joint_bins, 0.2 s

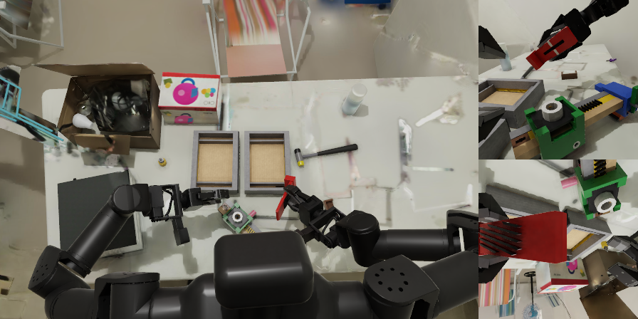R joints -55 -69 114 -133 16 34 -18, 320 -125 149, 67 55 -49, 53 11 84, 40. L joints -11 53 -35 -101 -65 -48 1, 319 86 157, 17 -89 -42, 0 42 -91, 58. Camera 36 23 1308, 33 0 -94, -3 -100 -1

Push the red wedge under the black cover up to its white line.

137 135 117 131 123 123 126 0 126 127 128 133 141 126 120 142
